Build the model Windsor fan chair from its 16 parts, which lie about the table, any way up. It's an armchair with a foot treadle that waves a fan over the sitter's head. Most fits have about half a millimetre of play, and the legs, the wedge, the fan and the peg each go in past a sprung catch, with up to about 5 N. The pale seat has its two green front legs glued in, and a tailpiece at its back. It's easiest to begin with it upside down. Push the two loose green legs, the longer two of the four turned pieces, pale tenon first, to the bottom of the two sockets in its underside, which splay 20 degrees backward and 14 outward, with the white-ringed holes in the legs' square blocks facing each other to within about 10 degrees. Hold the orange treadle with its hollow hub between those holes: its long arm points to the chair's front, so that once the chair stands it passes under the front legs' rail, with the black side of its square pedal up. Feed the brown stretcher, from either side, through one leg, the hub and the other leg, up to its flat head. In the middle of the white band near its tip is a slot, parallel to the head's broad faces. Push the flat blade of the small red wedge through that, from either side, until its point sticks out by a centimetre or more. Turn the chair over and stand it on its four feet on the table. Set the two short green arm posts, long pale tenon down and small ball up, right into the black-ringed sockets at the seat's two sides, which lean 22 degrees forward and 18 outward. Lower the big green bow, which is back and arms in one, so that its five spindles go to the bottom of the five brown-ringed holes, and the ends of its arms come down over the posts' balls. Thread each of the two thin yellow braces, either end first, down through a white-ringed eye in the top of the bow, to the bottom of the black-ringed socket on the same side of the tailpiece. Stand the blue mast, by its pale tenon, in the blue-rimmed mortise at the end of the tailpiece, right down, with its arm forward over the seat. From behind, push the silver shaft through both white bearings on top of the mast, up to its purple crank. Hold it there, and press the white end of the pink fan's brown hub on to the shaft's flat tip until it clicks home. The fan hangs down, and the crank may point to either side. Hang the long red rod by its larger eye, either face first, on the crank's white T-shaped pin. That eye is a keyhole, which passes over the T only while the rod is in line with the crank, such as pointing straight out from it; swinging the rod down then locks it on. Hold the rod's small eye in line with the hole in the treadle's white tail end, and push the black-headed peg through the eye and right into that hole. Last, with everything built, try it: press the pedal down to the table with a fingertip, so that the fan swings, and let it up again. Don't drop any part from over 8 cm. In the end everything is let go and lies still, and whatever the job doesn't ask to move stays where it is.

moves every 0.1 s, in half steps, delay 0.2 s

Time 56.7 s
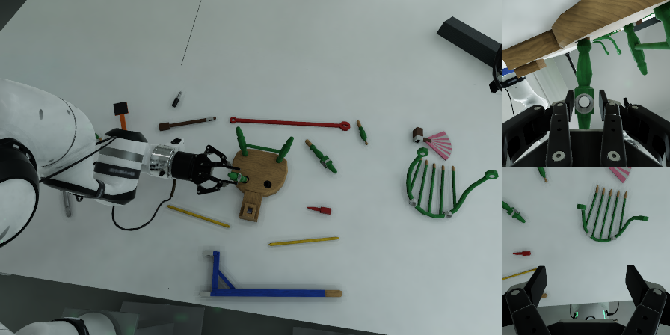C563 R623597335501600498597499477082e602545220 L497667330598504479521464591035e420563282

R432580495522476513490 L454500501501502504500
R429578489525476514490 L449498500503502506500
R429578489527476514491 L445494499505502507500
R445560484522482511500 L457490497505502505500
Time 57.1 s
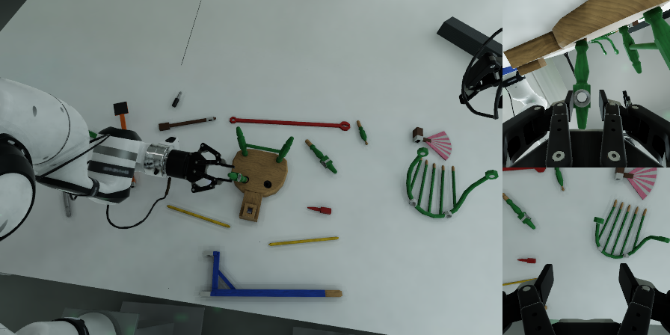C563 R616609340495600507599506488066e601544217 L492667332598504480520464591035e418563282

R445560484522482509492 L455480495509504509500
R441562487524480510492 L454470491514504514500
R434570492526478512492 L448462490519504519500
R447556488520482509500 L456466491517502518500
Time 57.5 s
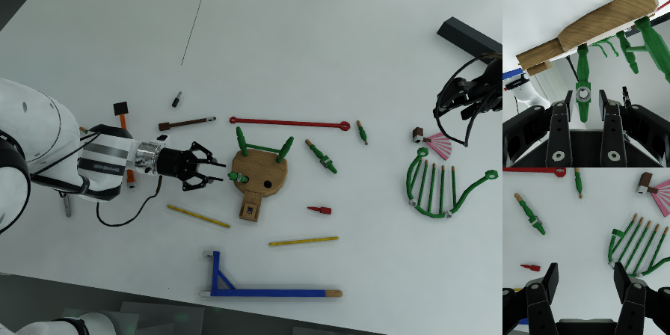C563 R608619341490598516599511499057e600543211 L486667333598507480521462590035e416563282

R447558488522482509494 L455462487519502519500
R444558491524482508494 L455462483520502523500
R438566494528478510494 L449462484522502527500
R449554488521484507500 L457466485520500521500
